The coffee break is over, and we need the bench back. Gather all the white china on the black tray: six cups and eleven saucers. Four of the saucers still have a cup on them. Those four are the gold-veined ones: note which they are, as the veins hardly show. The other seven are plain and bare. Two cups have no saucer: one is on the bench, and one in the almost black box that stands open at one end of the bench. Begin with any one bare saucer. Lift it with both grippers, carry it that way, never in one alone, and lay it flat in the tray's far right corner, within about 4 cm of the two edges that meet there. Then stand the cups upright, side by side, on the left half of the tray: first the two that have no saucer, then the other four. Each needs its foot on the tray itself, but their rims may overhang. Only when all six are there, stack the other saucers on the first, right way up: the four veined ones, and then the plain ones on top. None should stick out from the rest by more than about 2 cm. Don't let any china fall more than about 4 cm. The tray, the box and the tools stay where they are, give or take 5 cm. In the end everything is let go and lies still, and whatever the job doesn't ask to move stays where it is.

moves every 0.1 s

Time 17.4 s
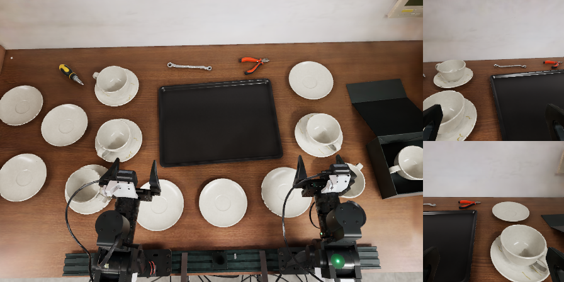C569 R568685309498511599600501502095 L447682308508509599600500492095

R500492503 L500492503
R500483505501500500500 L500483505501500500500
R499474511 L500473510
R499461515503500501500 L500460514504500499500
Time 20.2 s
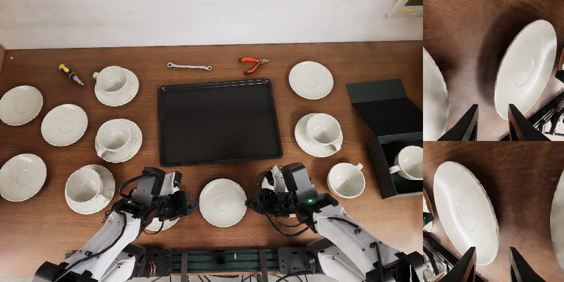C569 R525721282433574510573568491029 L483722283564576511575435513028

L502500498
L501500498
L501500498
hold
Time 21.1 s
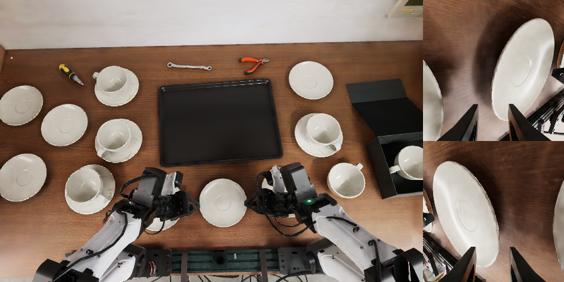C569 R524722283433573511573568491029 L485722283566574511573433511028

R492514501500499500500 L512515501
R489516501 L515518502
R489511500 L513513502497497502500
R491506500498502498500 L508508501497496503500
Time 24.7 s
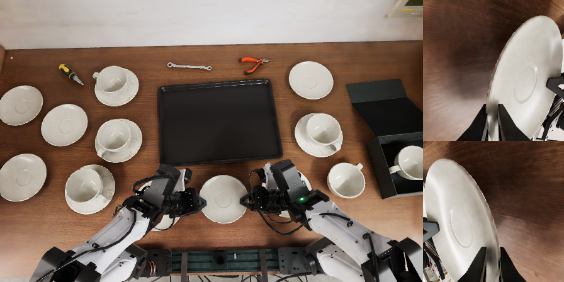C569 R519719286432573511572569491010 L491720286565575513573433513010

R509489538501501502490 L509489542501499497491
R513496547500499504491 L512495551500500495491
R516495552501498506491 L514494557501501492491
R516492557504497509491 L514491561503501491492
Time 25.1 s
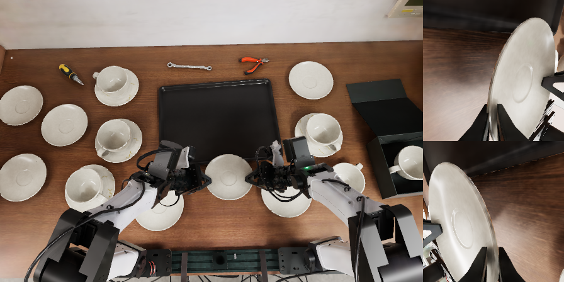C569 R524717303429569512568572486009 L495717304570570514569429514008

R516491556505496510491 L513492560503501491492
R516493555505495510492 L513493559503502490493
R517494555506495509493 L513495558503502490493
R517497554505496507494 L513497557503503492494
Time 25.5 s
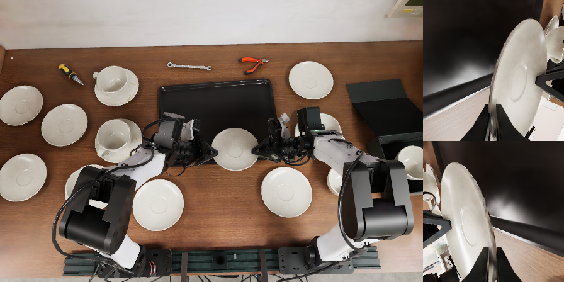C569 R529714321422561513560579488006 L500715322576563516562423514006

R518498554505496505494 L512499556502503494494
R518500555505497503495 L511500556501503497495
R519501555505497501495 L511501557
R519502556505497500495 L510503557
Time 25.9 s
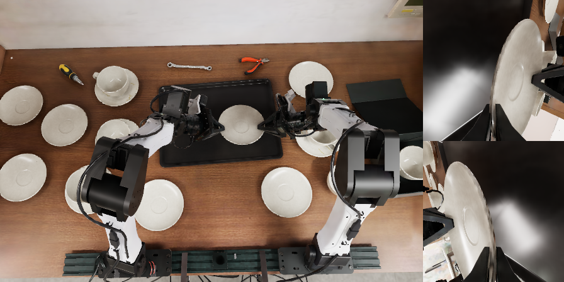C569 R535713344419557513556582488006 L507713345579560515559420514005

R520503556505497499495 L510505558502502499496
R519504553505497499495 L508506555503502499496
R519505549505497499495 L508507552502502499496
R517505540505497499495 L505507543
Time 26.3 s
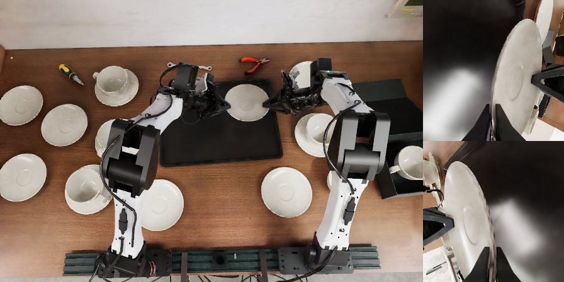C569 R540713362419557513556582488006 L512713363579560515558420513005

R515506535505497499495 L503508537502502500496
R512515524505497498495 L500516526503502500496
R510524517506497498495 L498525520504502500496
R502528503504496498495 L502530504501503500496
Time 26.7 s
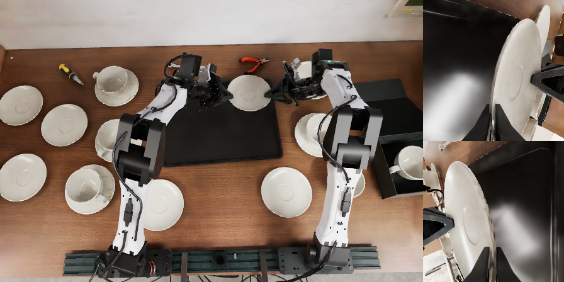C569 R542715370418556513555583490006 L514715371579559516558419512005

R495527495502495498495 L507530494500505500496
R495518493502495498495 L506521492500505500496
R499515493502496498495 L503517493500504501496
R499514492501496498495 L502517493500504501496
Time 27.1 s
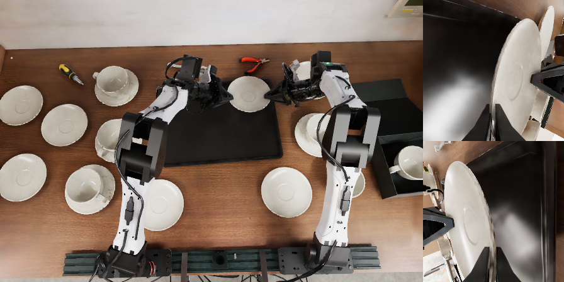C569 R542718371418556514555583490006 L514718372579559516558419512005

R499514492501496498495 L502517493500504501496
R499514492501496498495 L502517493500504500496
R499514492501496498495 L502517493500504500496
R499513493502496498495 L502515493500503501496
R498509495501496499495 L501511494
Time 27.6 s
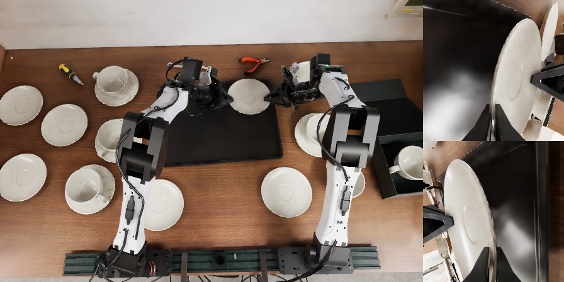C569 R542721370418557512556582491006 L514721371580559515558419511005

R498505497502497499495 L501507496
R498502499502498499495 L501504497
L501502498
L501502498
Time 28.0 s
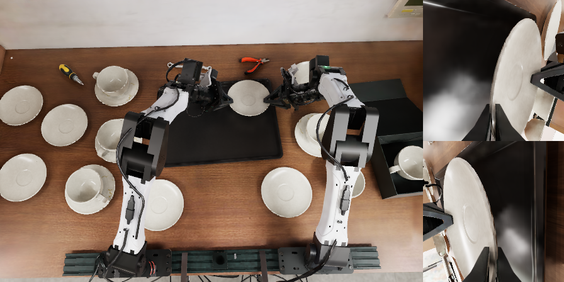C569 R542722369418556512556583492006 L514722371579559514558419510005

R499498500 L501501498
R499498500 L501501498
R499498500
R499498500
R499498501
R499497501
R499497501
R499500501 L501503499
R499503501 L501506500
R499506501 L501508500
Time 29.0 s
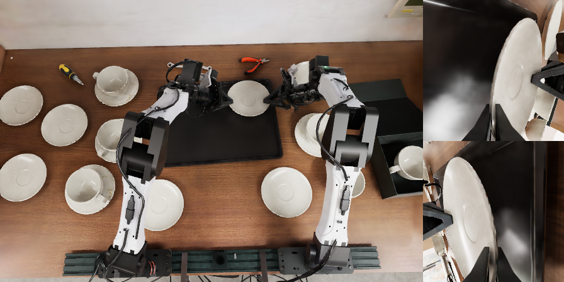C569 R542722369419557511556582493006 L514722370579559514558419510005

R499509501 L501511500
R499509501 L501512499
R499510500 L501512499
R499509500 L501511499
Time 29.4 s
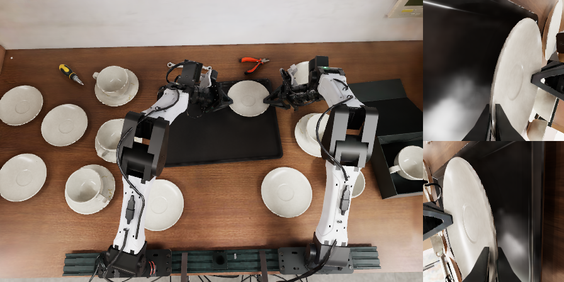C569 R542723369419557512557582494006 L514723371579559515558419509005

R499508500 L501510499
R499507500 L501509499
R499506500 L501508499
R499506500 L501509499
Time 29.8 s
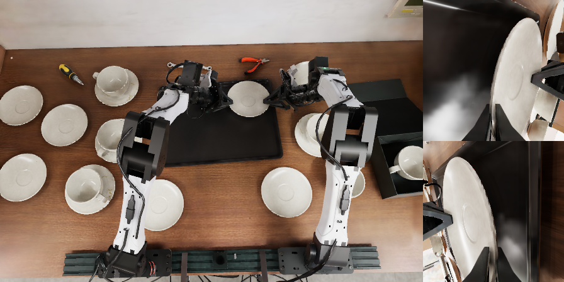C569 R542724369419557512557582494006 L514724371579559515558419509005

R499505500 L501507499
R499503500 L501505499
L501502499
hold
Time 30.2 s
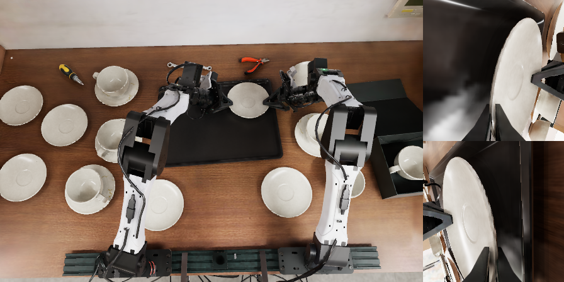C569 R542725369419557511557582493006 L514725370579559514558419510005

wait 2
R500499501500500500514 L501500500499500500514
R500499501500500500514 L501501500499500500514
R500497501499501501510 L500498501499500499510
R505495502497504503500 L493493506499497498500
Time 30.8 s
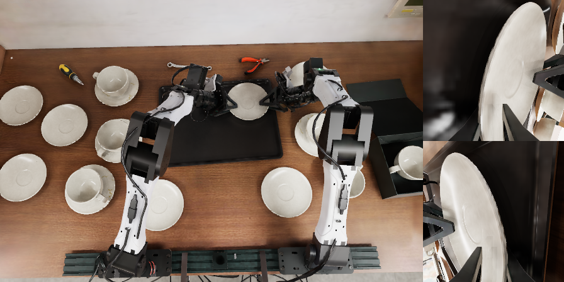C569 R540727369420560510560580498018 L517727368579560512560420507017

R507495503497504503500 L490493508499496498500
R505495502497504503500 L492494507499497498500
R509483505500503503500 L487485503499497498500
R515471509503503502500 L482477500
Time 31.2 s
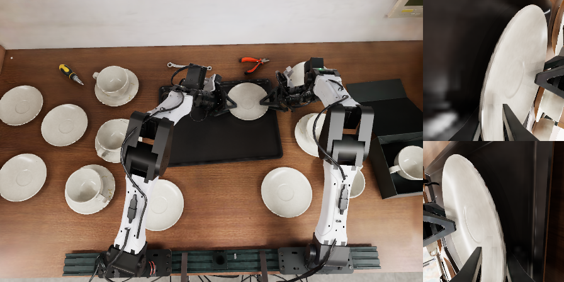C569 R541725369420559510559581495018 L516727368579560512560420509017

R528459508505502501500 L470468495
R537450504506501499500 L461459493502498500500
R539455493505501496500 L456451488508495500500
R536463484504501493500 L456448482513493501500
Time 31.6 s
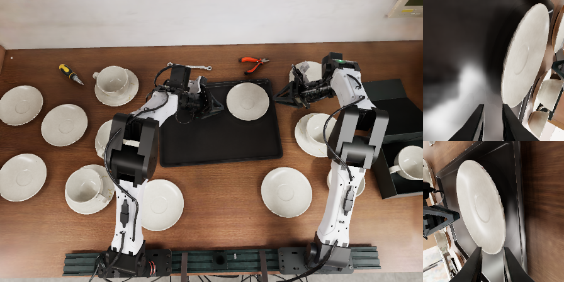C569 R551716368420559511558581490018 L503721363578562513560421515018

R544467475504503485500 L451445470515485506505
R554472468504506478500 L445446462515478511505
R570475461502509470509 L438445458513472515508
R581478458500510465509 L433446459512468517506
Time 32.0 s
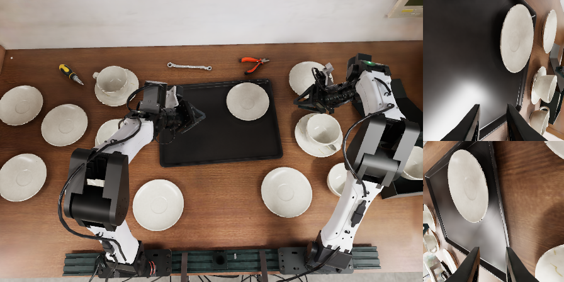C569 R567707357433572518571569485025 L487706347567565536564425517026

R585482453496511463510 L430453459510466519508
R585487449493511462506 L427459457508465520506
R586493447490511462506 L425463456505464521505
R588495446489511462500 L423463458505464521500
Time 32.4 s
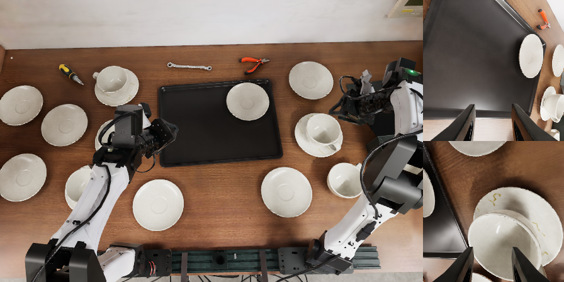C569 R593701344464591522587541472034 L466691330539573556569437534035

R590496447487511463500 L422459460506463522500
R591496446486511463500 L420456460506463522500
R585496448485510465500 L423463459504466521500
R579495449485509468500 L426466461502469520500
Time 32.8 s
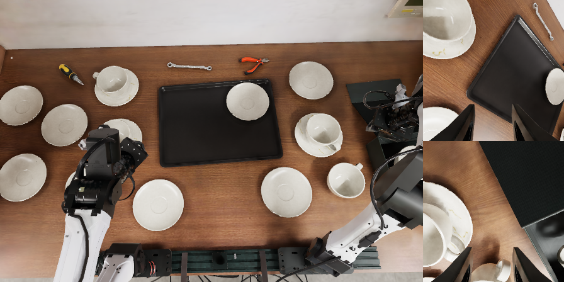C569 R619701330496599513589509456035 L444682314503578562566452557035

R567493457488506474500 L437465468504477515500
R557491460490504479500 L446465473505484512500
R540500469492501485500 L463472482505492509500
R528510476494500489500 L477479489504498507500
